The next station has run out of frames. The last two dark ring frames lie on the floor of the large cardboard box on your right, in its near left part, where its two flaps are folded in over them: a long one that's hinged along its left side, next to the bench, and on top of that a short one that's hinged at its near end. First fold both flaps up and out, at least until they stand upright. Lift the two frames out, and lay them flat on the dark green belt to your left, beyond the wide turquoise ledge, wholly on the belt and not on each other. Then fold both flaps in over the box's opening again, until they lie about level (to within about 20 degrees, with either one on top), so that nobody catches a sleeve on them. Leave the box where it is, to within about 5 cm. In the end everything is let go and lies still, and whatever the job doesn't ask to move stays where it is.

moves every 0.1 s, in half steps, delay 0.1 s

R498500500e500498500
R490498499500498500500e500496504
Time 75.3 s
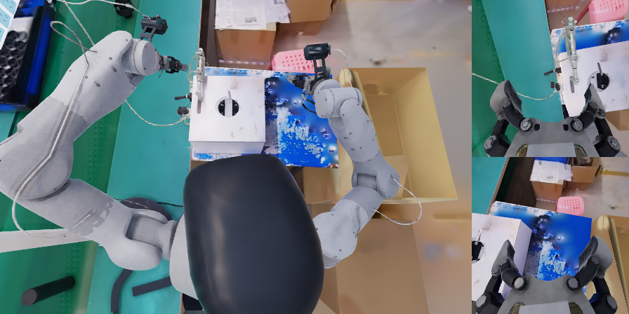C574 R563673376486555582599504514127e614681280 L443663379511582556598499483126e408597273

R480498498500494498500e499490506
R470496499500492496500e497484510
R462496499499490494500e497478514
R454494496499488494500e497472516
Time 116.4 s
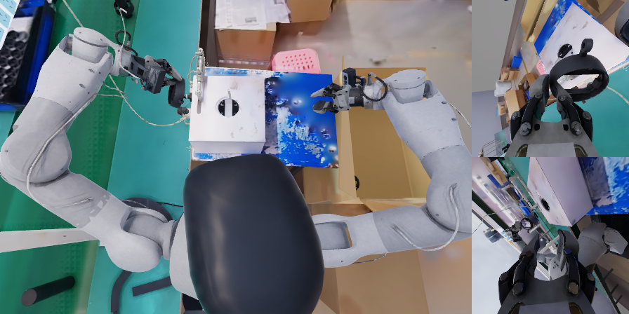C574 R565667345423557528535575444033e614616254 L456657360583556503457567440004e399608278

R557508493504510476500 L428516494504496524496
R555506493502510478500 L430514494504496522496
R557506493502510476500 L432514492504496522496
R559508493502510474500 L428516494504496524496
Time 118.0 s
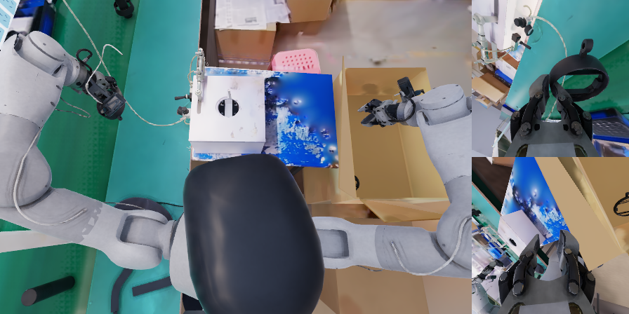C574 R611677337475586545561550438033e609607238 L400671353528595515424531443004e397601266

R553532470497502492500 L435528484501498516496
R551536468497500494500 L439530483501500514496e502494494
R551540466496498496500 L442530479499502512496e502496496
R551542464494500496500 L434532478499500514496
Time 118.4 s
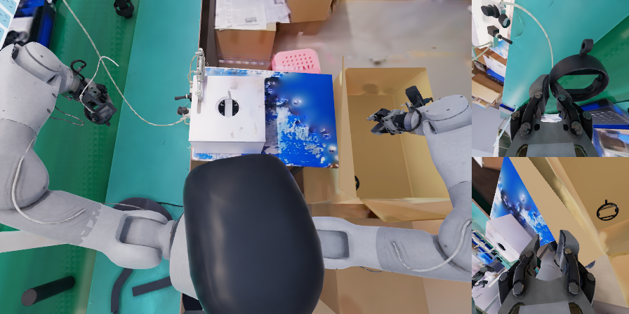C574 R622684332481588543565544438033e610608236 L388676350518597515420523444004e396601264

R551540464494500498500 L440534479499502512496
R549542462496498500500 L444536475497502508496
R551544462494496499500 L444536475497502508496
R532530475 L461526485
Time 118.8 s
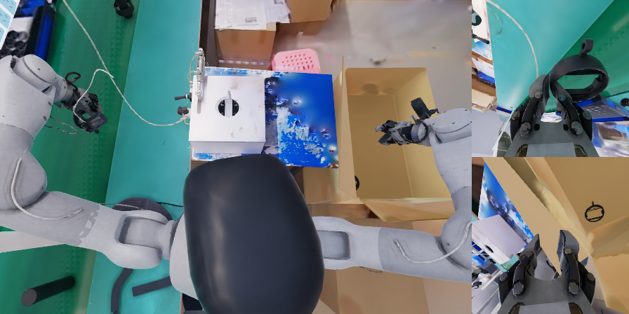C574 R632692325482590540567541438033e613611235 L376683346510599514417516446004e394602263

R532530475496500500500 L463528483498502504496
R543538466496498498500 L454534478496504504496e495508508
R550546460494498498500 L444544471496502504496e493512509
R532530475 L459530481496500506496
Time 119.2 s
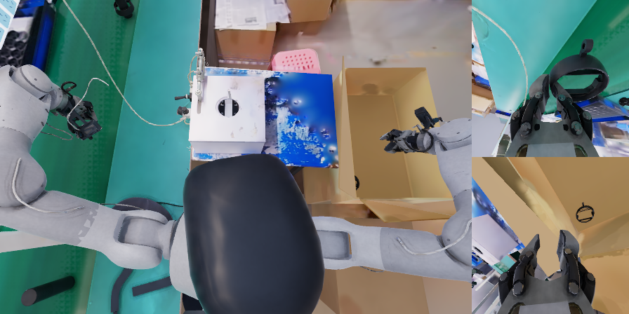C574 R640699319483591537569538439033e615613235 L368689342508599512415513448004e392604263

R532530475494498499500 L462530479496502504496
R541538467494496499500 L454536476496504504496
R548548460494498499500 L444546469496502504496
R532532473 L463530481
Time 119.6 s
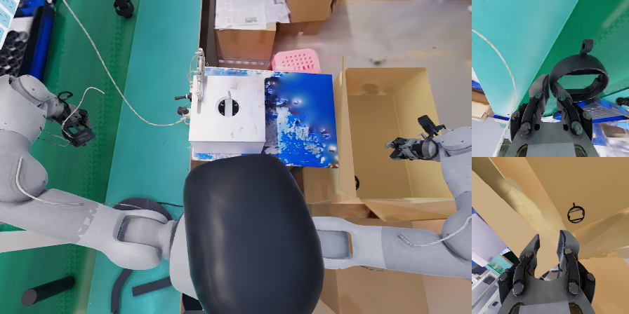C574 R648705313484593534571535439033e618616236 L359696338505599509414509450004e390607264

R526536474494498498500e507510515 L461530481496502502496
R533546469492494497500e508514519 L452536476496504504496
R537556461490494497500 L444546469494504503496
R524536476492498497500 L465530481
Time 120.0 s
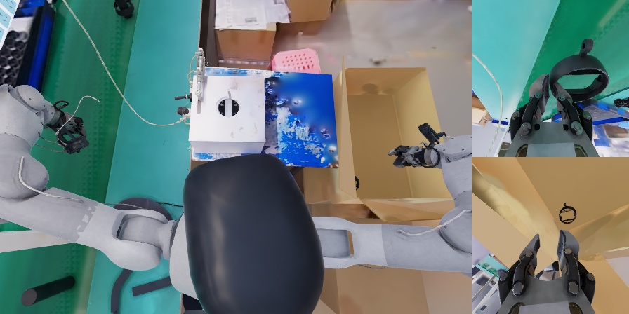C574 R655713308484594530574531441033e620619238 L351702334504600506412506453004e387611265

R516536479492498497500 L463530481498502502496
R520550476492494495500 L454536476498504504496
R520562472490492497500 L444546469494502503496
R512540481492496499500 L465528481
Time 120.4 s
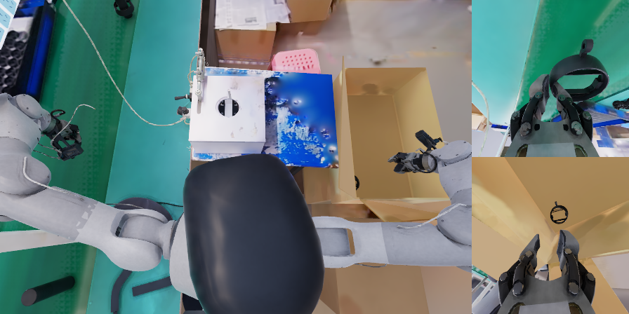C574 R660723303486596524578525442033e622623241 L341710328502600503410503456004e384617267

R507542483490494497500 L469530483498502502496
R506558480489490493500 L463538483498504502496
R502570478488490495500 L456546474496502504496e494532520
R496570480486490495500 L465544483e498528522
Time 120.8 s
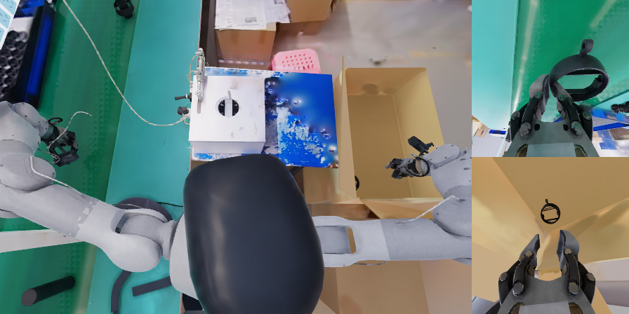C574 R662731299489598517581519445033e624627244 L336716326502600501410502457004e382622269

R491572483485490493500 L471542484496502504496
R487574483485488493500 L473544486
R489548489490492497500 L483528493
R487548489490494499500 L490528495
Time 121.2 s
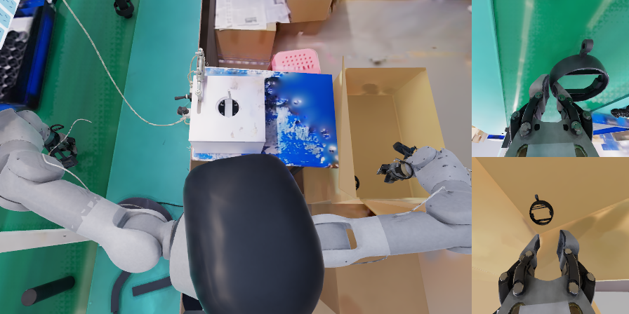C574 R661746296493600506586509450033e626634249 L330725322500600499409500458004e381628272

R489560489486490495500 L494534501
R485572485484488495500 L494540498
R489550489490492495500 L494530498
R491542491492494495500e500518524 L496524500
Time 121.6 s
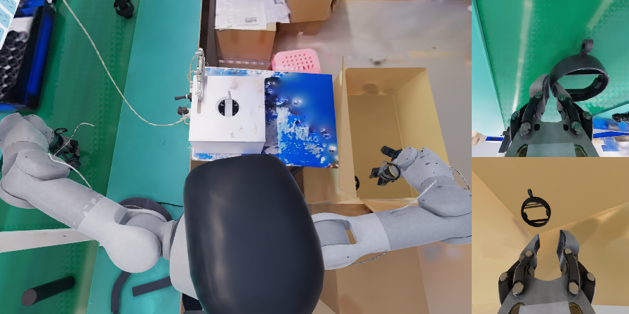C574 R659755294497600498589502455033e627639253 L329731322500600499409500458004e381632274

R491540491492494497500e498520526 L496522502
R491536489490494497500 L496520500
R497528494492496495500 L496518500
R495526494494496498500 L498514500
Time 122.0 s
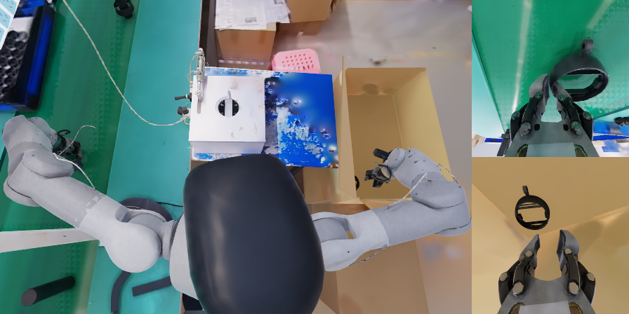C574 R658762293500600493591497459033e627642257 L329735323500600499409500458004e381635275

R497522494 L498512500
R497518494496498500500 L498510500
R498516496 L498508500
R496516496496498498500 L498508502
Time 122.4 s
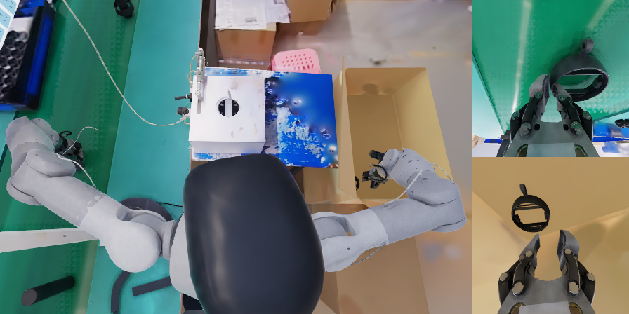C574 R657766292501600490592495461033e627645259 L328737322500600499409500458004e381636276

R497516494 L498508502
R496510496 L498506500
R498506496
R498504498
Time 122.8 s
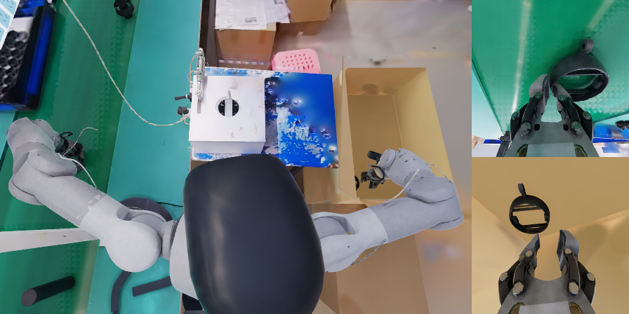C574 R657768292502599489592494462033e627646260 L328738322500600499409500458004e381637276

R498502498
hold
hold
R500524496498498500500 L500500502500502500514
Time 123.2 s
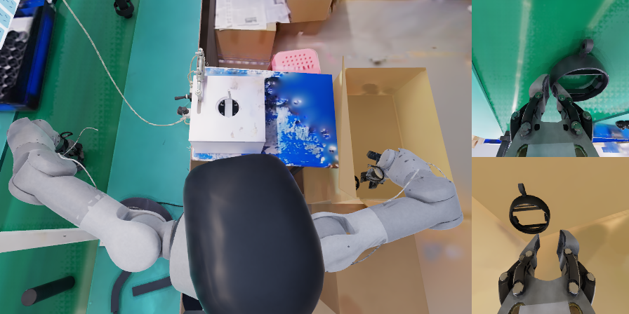C574 R657769292502599489592494462033e627648261 L328738322500600499409500458004e381637276

R502548494 L500500502500502500508
R501536494
R501530494 L500500500500500500510
R502534500 L500500500500500500510
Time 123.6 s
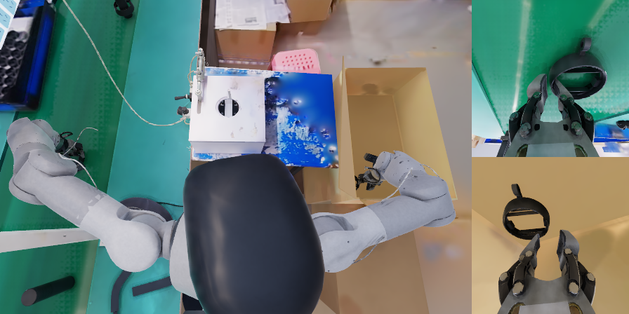C574 R657775291503599488593493463033e627652262 L328738322500600500409500459013e381638276

R500536496500498500500 L500500500500500500507
R500522496
R500516498 L500500500500500500512
R500518500 L500500500500500500512
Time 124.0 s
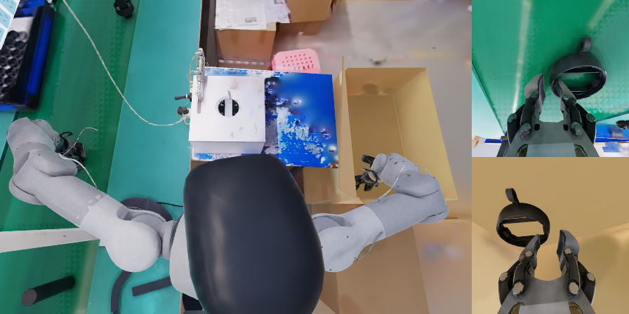C574 R658781291503599488593493464033e627656264 L328738322500600500409500459024e381638276

R500518498 L500500500500500500507
R500516500
R500514502
R500514502
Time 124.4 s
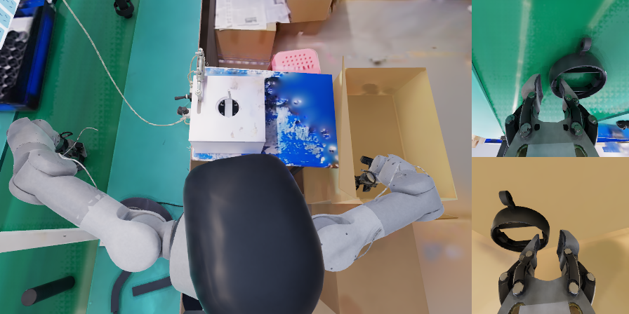C574 R658784290503599488593493463033e626659265 L328738322500600500409500459033e381638276

R500514502
R500508502500498500467
R498502502500498500467
R498500504500500500480
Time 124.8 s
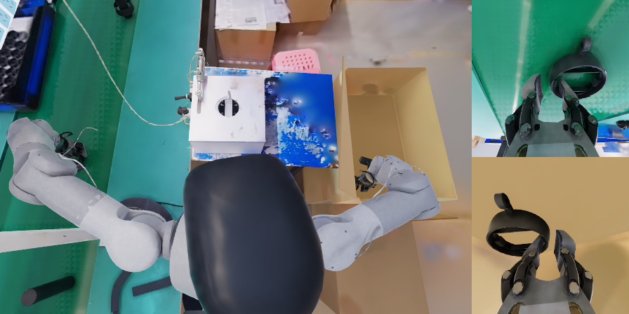C574 R658786290503599488593493464013e626660266 L328738322500600500409500459033e381638276

hold
hold
hold
hold
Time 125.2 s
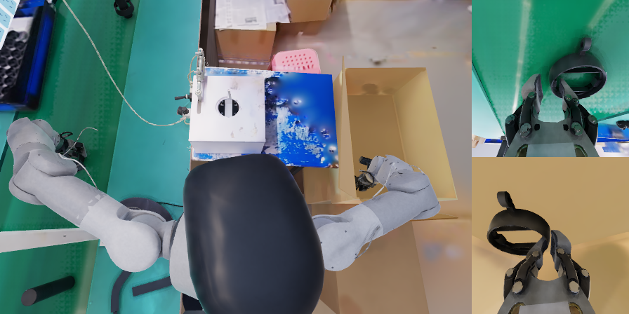C574 R658786290503599488593493464005e626660266 L328738322500600500409500459033e381637276

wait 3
R500452504 L500458500
R499404506 L500414500
R497384514 L500392504
R495384514 L500392500
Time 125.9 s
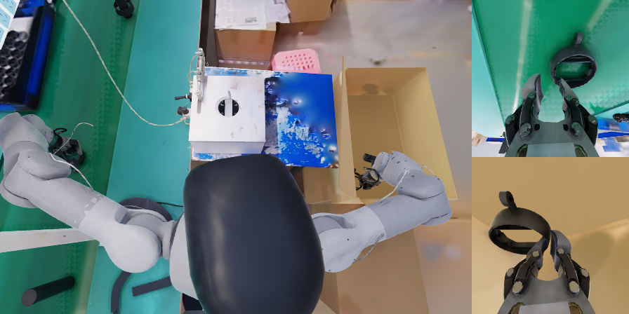C574 R658774291503599488593492464004e627652262 L328728323500600499409499459033e381632274

R497430508 L500436500
R500476504 L498478502e506486502
R497502494 L499502494
R498502496 L497502494
